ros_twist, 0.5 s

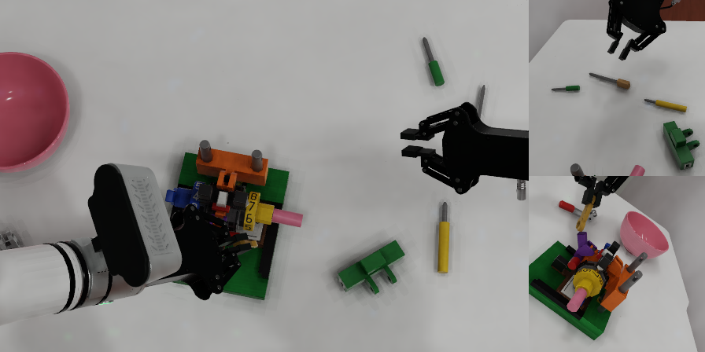R 395 -171 174, 36 77 -53, 80 4 60, 14. L 304 18 173, 23 -69 -69, -97 -25 -7, 6. Camera 102 9 1035, 30 -3 -95, -9 -100 0

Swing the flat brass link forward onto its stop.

right_twist: {linear: {x: 0.000, y: 0.001, z: 0.001}, angular: {x: 0.00, y: 0.00, z: 0.00}}
right_gripper: {position: 0.012}
left_twist: {linear: {x: 0.049, y: 0.002, z: 0.000}, angular: {x: 0.29, y: 0.45, z: 0.51}}
left_gripper: {position: 0.000}
